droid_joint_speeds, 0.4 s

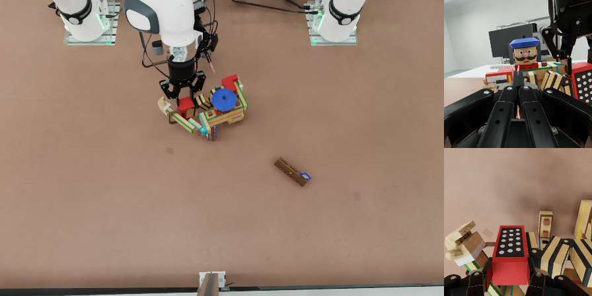R joints 67 11 -19 -120 -18 141 -140, 437 -83 199, 29 -2 -96, -34 93 -13, 45. L joints -70 52 -24 -94 94 56 -138, 289 -8 213, 92 35 19, 37 -92 -12, 1. Camera 885 16 1050, -32 2 -95, 1 100 2

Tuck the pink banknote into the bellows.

[0.00, 0.00, 0.00, 0.00, 0.00, 0.00, 0.00, 0.96, -0.03, 0.23, 0.10, 0.27, 0.16, 0.05, 0.12, 1.00]
